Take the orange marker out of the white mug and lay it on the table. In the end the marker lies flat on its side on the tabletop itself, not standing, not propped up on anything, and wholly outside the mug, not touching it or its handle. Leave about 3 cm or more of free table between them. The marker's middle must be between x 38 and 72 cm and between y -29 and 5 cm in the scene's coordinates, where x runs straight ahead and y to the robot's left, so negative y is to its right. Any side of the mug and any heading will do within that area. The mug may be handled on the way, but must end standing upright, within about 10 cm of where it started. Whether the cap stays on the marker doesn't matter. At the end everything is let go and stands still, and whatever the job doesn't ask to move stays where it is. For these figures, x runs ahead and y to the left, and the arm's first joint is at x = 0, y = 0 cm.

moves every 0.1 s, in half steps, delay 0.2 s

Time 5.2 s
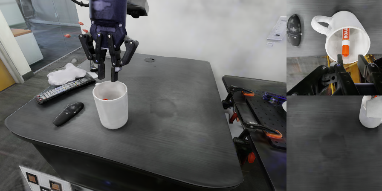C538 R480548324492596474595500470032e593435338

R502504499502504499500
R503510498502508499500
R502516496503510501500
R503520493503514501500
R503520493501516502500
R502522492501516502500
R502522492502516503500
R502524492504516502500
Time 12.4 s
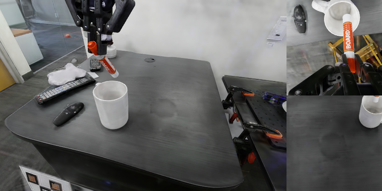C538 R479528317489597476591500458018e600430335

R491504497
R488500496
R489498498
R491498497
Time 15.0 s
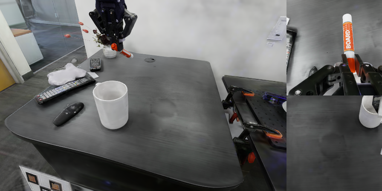C538 R483539354507599512589500455018e592436338

R519534567523508484490
R521538578527508482490
R516530559519506485490
R514534560522506486490
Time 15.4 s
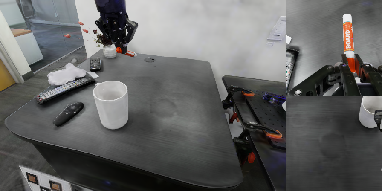C538 R485545364512597522588500453018e588439338

R515538565523508484490
R517546573528508484490
R515534555522508486490
R514542553523508484490
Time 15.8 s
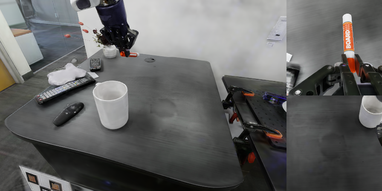C538 R486551373518593532587499452018e584443338

R515546558526508485490
R515552565529508483490
R512540550523508487490
R511546548523508487490
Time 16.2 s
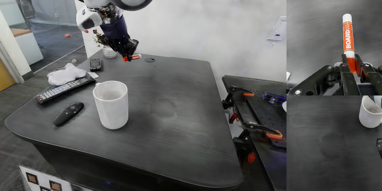C538 R488559381525588541587499450018e579449338

R509552549524508486490
R511554553526508485490
R509544542521508488490
R507542532516506492490
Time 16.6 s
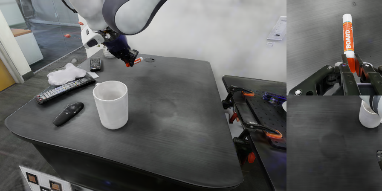C538 R489568388530582549586499448018e574457337

R505534526511506495490
R506528520508504497490
R505524518506504498490
R504520517506504498490
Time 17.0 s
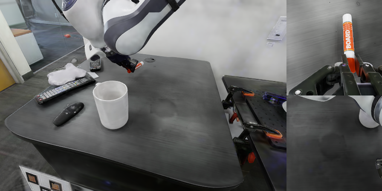C538 R490577392534578553585499448018e569464337

R502516518
R501514516
R501514516
R501514516
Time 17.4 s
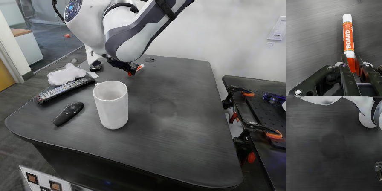C538 R490581392535577554585499447018e568468337

R502514518
R501510516
R501504516
R500500514
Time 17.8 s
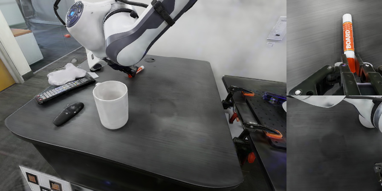C538 R490583393535576555585499447018e567469337

R502500513
R502500513
R502500511
R502500506
